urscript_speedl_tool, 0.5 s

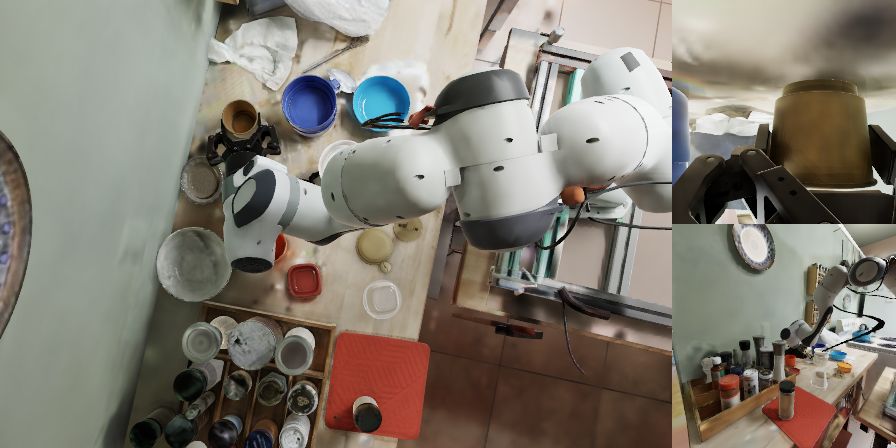R -187 1142 330, -14 49 86, -99 1 -17, 67. Camera 1178, 0 99 11, 100 0 0

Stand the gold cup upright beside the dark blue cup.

speedl(in_tool([-0.005, 0.002, -0.001, 0.01, -0.02, -0.01]), a=5)
rq_move(1)
